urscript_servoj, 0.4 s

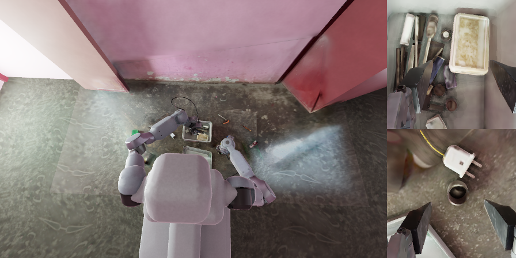R joints -67 54 2 98 109 -31 72, 284 -250 67, 1 0 -100, -50 -87 -1, 59. L joints 21 -72 38 -64 -2 29 55, 441 -55 113, -8 -45 -89, -100 0 9, 60. Camera 40 -36 1433, 30 2 -95, 4 -100 -1
servoj([-1.1660, 0.9407, 0.0282, 1.7087, 1.9041, -0.5389, 1.2600]) # right
rq_move(107) # right
servoj([0.3643, -1.2486, 0.6709, -1.1160, -0.0323, 0.5057, 0.9562]) # left
rq_move(103) # left

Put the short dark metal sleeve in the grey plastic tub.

servoj([-1.1145, 0.9278, -0.0832, 1.5921, 1.8741, -0.4873, 1.1397]) # right
rq_move(110) # right
servoj([0.3147, -1.1655, 0.6359, -1.1368, 0.0171, 0.6878, 0.8735]) # left
rq_move(124) # left
